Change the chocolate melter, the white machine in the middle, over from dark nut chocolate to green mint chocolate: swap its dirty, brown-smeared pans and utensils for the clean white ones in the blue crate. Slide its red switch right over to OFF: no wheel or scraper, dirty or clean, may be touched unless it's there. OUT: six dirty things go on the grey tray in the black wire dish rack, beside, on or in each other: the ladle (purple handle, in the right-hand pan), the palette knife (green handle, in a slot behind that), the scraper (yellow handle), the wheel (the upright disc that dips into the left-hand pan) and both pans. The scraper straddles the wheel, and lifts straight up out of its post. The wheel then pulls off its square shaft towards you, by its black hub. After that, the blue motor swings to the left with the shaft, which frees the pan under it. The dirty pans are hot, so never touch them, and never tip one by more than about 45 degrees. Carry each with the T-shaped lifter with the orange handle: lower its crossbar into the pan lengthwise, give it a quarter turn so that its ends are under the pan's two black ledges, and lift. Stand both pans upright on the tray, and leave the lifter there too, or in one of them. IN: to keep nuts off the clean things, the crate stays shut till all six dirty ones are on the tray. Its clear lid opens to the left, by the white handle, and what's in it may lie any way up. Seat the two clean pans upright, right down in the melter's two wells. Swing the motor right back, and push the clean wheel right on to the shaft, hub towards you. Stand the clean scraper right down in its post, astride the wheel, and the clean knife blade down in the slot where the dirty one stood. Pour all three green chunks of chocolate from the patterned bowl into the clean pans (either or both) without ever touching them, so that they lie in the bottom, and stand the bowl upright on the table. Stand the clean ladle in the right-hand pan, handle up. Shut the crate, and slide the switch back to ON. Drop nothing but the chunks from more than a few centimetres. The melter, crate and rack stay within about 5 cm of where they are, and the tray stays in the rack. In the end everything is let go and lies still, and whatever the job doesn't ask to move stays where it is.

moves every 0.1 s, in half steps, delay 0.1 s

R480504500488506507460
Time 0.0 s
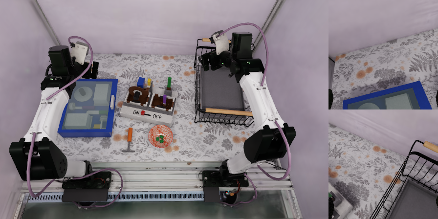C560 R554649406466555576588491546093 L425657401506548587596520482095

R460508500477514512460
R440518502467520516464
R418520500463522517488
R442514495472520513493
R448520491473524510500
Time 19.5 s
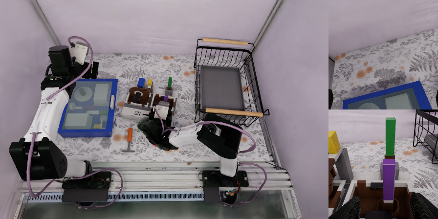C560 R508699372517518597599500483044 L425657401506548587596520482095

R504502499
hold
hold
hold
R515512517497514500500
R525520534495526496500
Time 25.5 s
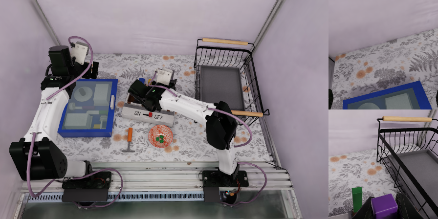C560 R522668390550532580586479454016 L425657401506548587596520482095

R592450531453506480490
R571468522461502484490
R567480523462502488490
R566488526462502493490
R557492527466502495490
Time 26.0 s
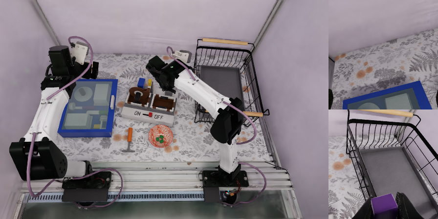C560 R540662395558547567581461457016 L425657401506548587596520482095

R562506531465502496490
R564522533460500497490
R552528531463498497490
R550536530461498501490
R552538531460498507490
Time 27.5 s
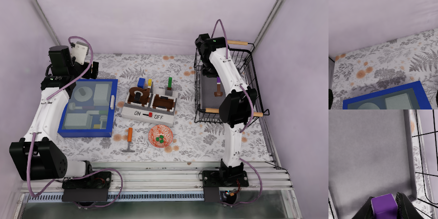C560 R575683403546587519588457479016 L425657401506548587596520482095

R501564512477492529490
R500572510475492533490
R492586506471492539490
R484602502468492544490
R475604493467492546490
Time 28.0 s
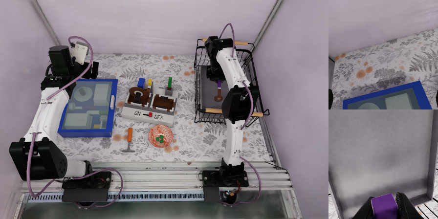C560 R578696403529596504595472486016 L425657401506548587596520482095

R463598487468492548490
R464574492477492537490
R462566496482494533490
R466558495486494528490
R468558494485496526490
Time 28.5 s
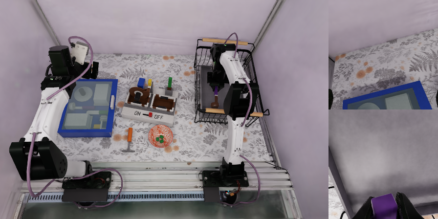C560 R574707399508599489599491489016 L425657401506548587596520482095

R475552496485496521490
R480550503487498517490
R485546503489498513490
R488540504492498509490
R489538505490498507490
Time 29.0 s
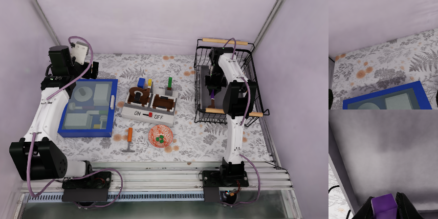C560 R572714397501598483599497490016 L425657401506548587596520482095

R492538506492498506490
R492538506490498507490
R492530506493498508490
R493520508496498505490
R493512510
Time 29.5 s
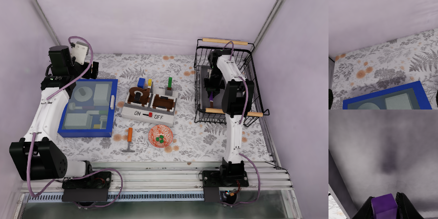C560 R572718396500598478599498490016 L425657401506548587596520482095

R493510510
R493510510
R494510509
R494510509
R494508509
R495504506
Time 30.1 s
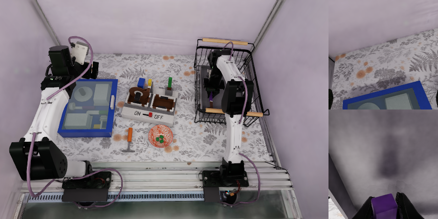C560 R571719397499598478600499491016 L425657401506548587596520482095

hold
R498496497
R501498494
R502498496
hold
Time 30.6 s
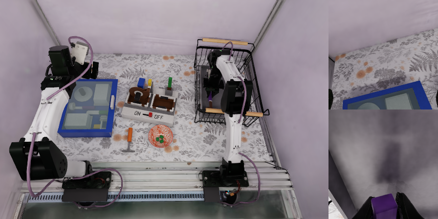C560 R571720398498598478600500491016 L425657401506548587596520482095

hold
hold
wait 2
R500498500500500500528
R500498500500500500528
R500498500500500500524
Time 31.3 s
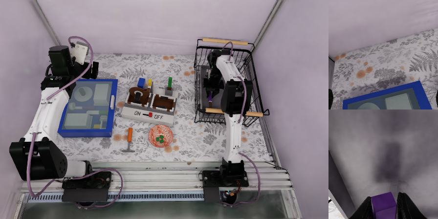C560 R571720397498597477600500491041 L425657401506548587596520482095

hold
R501500504
R501500504
R501500504
R498500504
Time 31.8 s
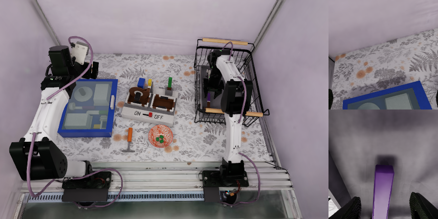C560 R571720397498597477600500491043 L425657401506548587596520482095

R498500504
R496470505514500499500
R496442505529498499500
R509406516540506493500
R524372532549516489500
R520364550554518483500
R517378550552520477500
R498398548553516471500
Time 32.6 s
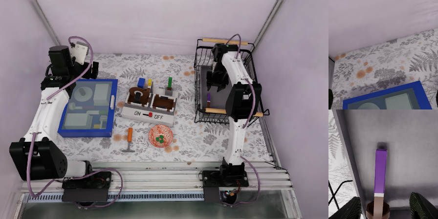C560 R573702400501600499599498486043 L425657401506548587596520482095

R483406547554514468500
R463410547558510467500
R454416546559508469500
R451428541560510471500
R446432542563510474500
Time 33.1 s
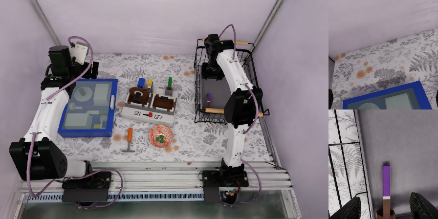C560 R564688405517595525598487484043 L425657401506548587596520482095

R440436539565510477500
R431434538569508479500
R453444534557510486500
R451442531557510490500
R449442528561510492500
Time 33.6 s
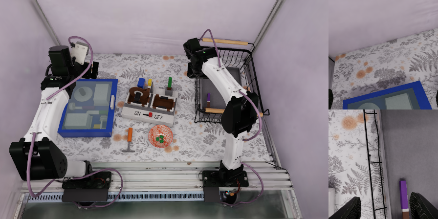C560 R550683408526583549597480483043 L425657401506548587596520482095

R458450521552510494500
R441446511558506497500
R433440510561506502500
R449448508556508501500
R438446503559508506500
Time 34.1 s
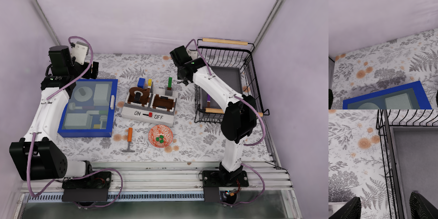C560 R539681407528569567596479482043 L425657401506548587596520482095

R434446499562510509500
R448452496557510510500
R439450488561508515500
R438452483564508520500
R450452482559510519500
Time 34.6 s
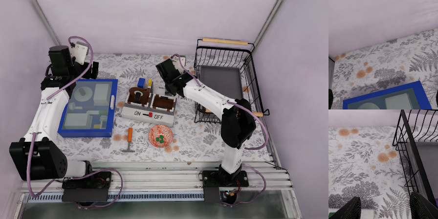C560 R526680403525553581597484481043 L425657401506548587596520482095

R442460475559508523500
R444466471560508528500
R457472472555508527500
R463490473551504525500
R473496480548504522500
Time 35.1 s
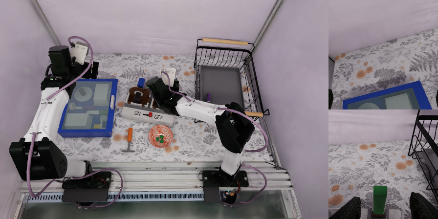C560 R514684396517533593598497483043 L425657401506548587596520482095

R488498487539506516500
R498506497530506510500
R505512506522508506500
R512524509516508501500
R516532508512508499500
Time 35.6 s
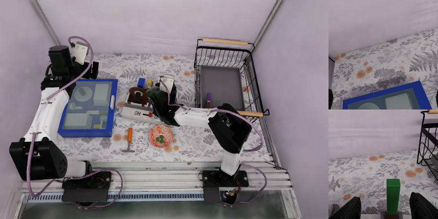C560 R512687396515523596599502484043 L425657401506548587596520482095

R518528507509508498500
R516522505509506498500
R516518505507508500500
R516520505507506500500
R515524504507506500500
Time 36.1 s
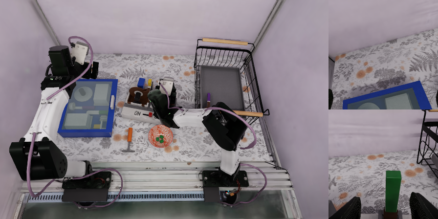C560 R513690397516521596599499484043 L425657401506548587596520482095

R517524503504506499500
R514520502506506501500
R513512501506506501500
R512508499505506504500
R510510497504506502500
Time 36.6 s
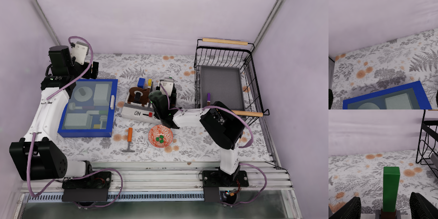C560 R513692397516520597599498484043 L425657401506548587596520482095

R510510497504506502500
R510510497504506502500
R510510497504506502500
R509504498
R506498501
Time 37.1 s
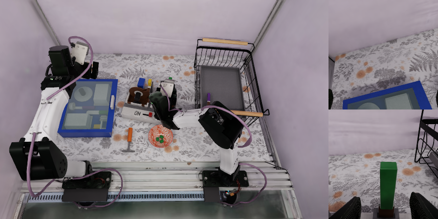C560 R514694397518519596598498482043 L425657401506548587596520482095

R503494500
hold
hold
hold
hold
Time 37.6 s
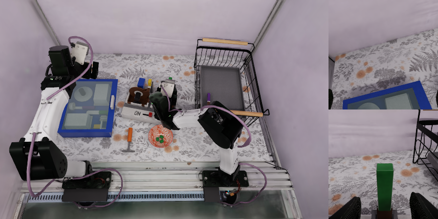C560 R515693397519518596598499481043 L425657401506548587596520482095

R502502516
R504504529503498500500
R506506538
R496502532
R487494527504492502500
R482486526505492504500
R480486527505492504500
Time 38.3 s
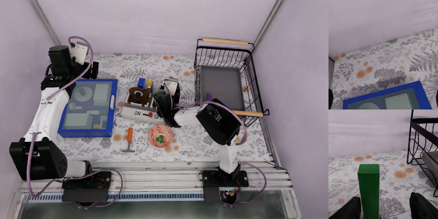C560 R519696402522517596597498478043 L425657401506548587596520482095

R480488530504492505500
R481486529504492505500
R482484530504492505500
R480484527505492504500
R478484521505492504500
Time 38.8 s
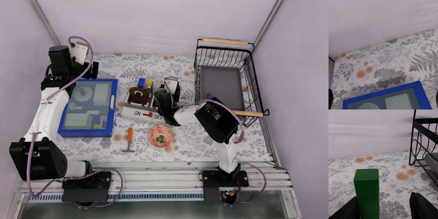C560 R520697405522517596597499478043 L425657401506548587596520482095

R477484517504492502500
R477482512502492503500
R478482511504492505500
R478482511504492505500
R478482511502492503500
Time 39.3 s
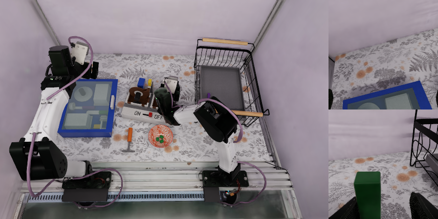C560 R519697406522517596598499478043 L425657401506548587596520482095

R480484510502494503500
R488490507
R494498502
R500506500
R502506499
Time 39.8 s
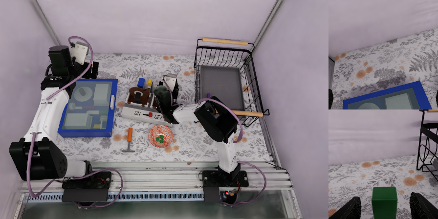C560 R517695407519516597598501481043 L425657401506548587596520482095

R502504499
R502504499
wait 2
R502502499
hold
R502502499
R504502499500500500465
R503502500500500500465
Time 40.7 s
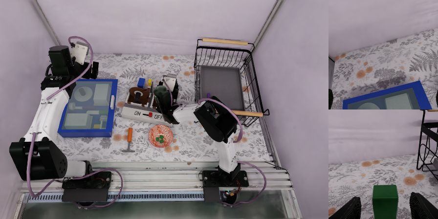C560 R517695407519516597598501481024 L425657401506548587596520482095

R502500499500500500477
R500500497500500500493
R502500499500500500493
R502500499500500500492
hold
hold
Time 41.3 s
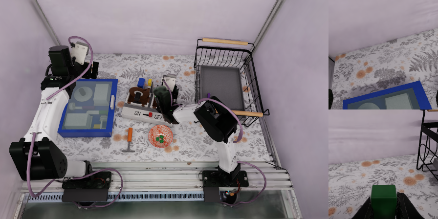C560 R517695407519516597598501481016 L425657401506548587596520482095

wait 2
R502484499
R502468499
R503452500
R503436500
R500420500
R503402500
R506404501507502502490
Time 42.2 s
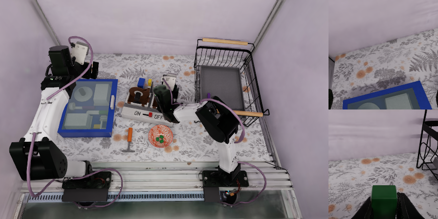C560 R517695407517520596598498483017 L425658401506548587596520482095

R508404501511504505490
R510404500515506507490
R508416501515508507490
R507438502512508506490
R508444504511508505490
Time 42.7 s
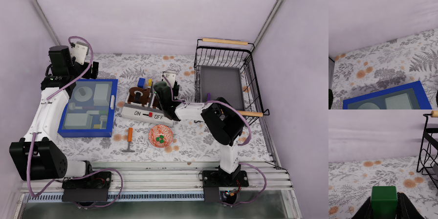C560 R516690407516520597599497484017 L425658401506548587596520482095

R510446503510508507490
R508452501510506507490
R506464501509504508490
R501482502506502505490
R497506502
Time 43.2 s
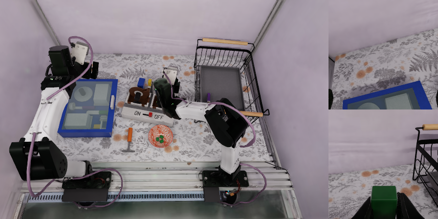C560 R518680407520514597598502479017 L425658401506548587596520482095

R494522502496496498490
R493526500495496496490
R493526500495496496490
R493526500495496496490
R493526500495496496490
R493524500495496496490
R494522499495496496490
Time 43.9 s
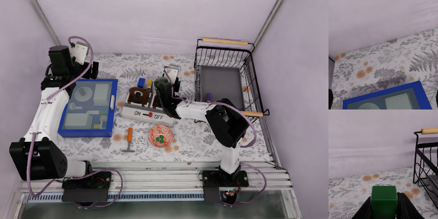C560 R517681407519515597598502480017 L425658401506548587596520482095

R497518500
R502512499
R502510499
R503510498
R502506499
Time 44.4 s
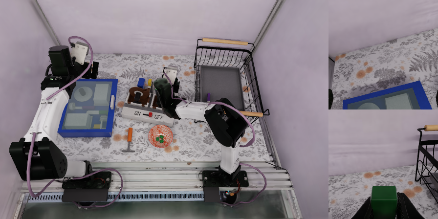C560 R517682407518515597598501481017 L425658401506548587596520482095

R502504499
hold
hold
R497472510493504500490
R491444522486506501490
R501402542482510503490
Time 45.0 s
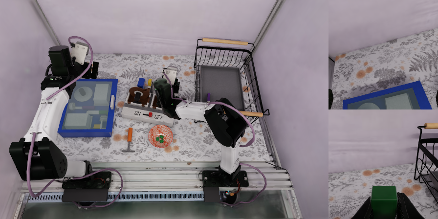C560 R516682408519519596598498481017 L425658401506548587596520482095

R515370554482512506490
R555384559474514502490
R587412558465512496490
R599458544460510492490
R597496531457506489490
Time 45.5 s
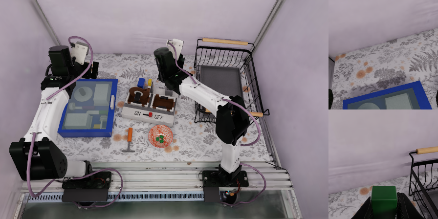C560 R526656422527528592596501472017 L425658401506548587596520482095

R587516518456502488490
R555518507464500492490
R554510503469498495490
R563506501470500497490
R578504502469502498490
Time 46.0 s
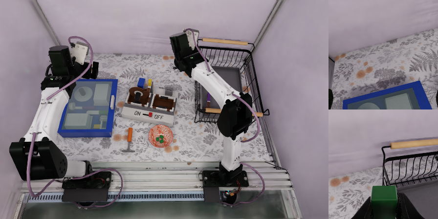C560 R541661425531546583595489470017 L425658401506548587596520482095

R565496504477504499490
R568502497474502499490
R563514491472500499490
R569520489467498499490
R577524486466498500490
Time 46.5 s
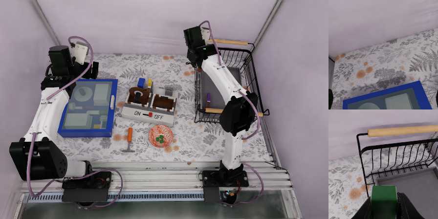C560 R555664426534560573594484469017 L425658401506548587596520482095

R586528482464500502490
R578528478464498502490
R567532473464496504490
R562536469463496507490
R556536469464496509490
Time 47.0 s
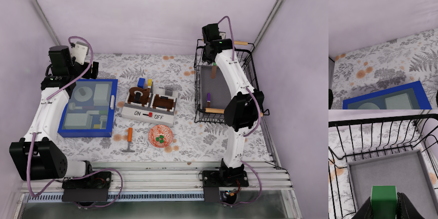C560 R574672423535575556593479470017 L425658401506548587596520482095

R551540465464494512490
R552544462465494513490
R544538462467494512490
R539544459466494515490
R532554456464492519490
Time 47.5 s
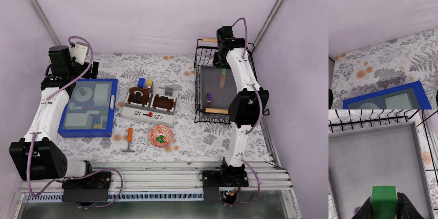C560 R586683417528589536594481474017 L425658401506548587596520482095

R524546462470492517490
R516554458467492519490
R512564452465490520490
R507564452465492520490
R499574448464490522490
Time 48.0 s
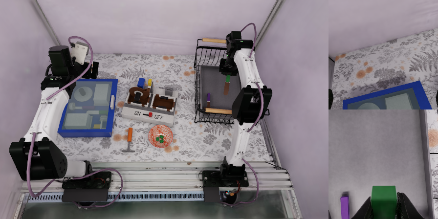C560 R591694411517596520597487479017 L425658401506548587596520482095

R489578448465488523490
R484582447467488522490
R472582449468486521490
R465572459474486519490
R464560467481486514490
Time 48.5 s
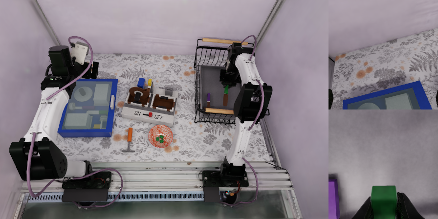C560 R589708403506600503599495484017 L425658401506548587596520482095

R468548476487488512490
R471536484490488510490
R473530490492490509490
R477526492492492506490
R480524493491494504490
